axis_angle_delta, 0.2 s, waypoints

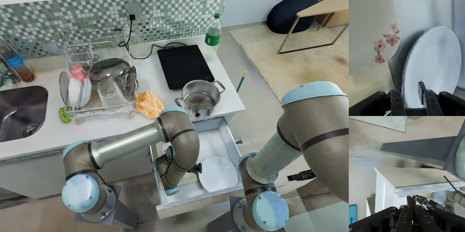R 174 -523 43, -2 53 -85, -38 78 50, 0. L 288 -143 -336, -5 -58 -82, 5 -82 57, 30. Camera -130 3 949, 55 3 -84, 8 -100 2

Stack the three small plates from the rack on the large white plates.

right position: 0.0 0.0 0.0; rotation: -0.56 0.59 -0.58 0.1; gripper: 0.0
left position: 0.1 2.0 4.1; rotation: 0.70 -0.12 0.71 2.5; gripper: 3.1
